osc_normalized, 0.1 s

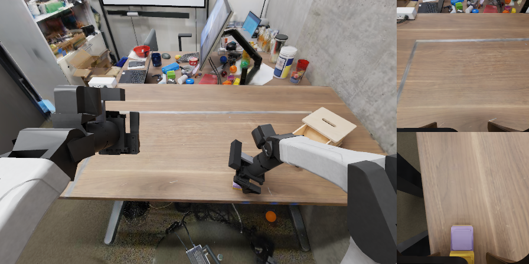R 347 -129 28, 9 47 -88, 98 -19 0, 68. L 340 247 246, 78 0 -63, -1 -100 -1, 74. Camera 17 39 642, 69 1 -73, 1 -100 0

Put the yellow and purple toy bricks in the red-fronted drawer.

[-0.004, 0.004, -0.007, -0.008, 0.008, -0.001, -0.61, 0.000, 0.000, 0.000, 0.000, 0.000, 0.000, -0.99]
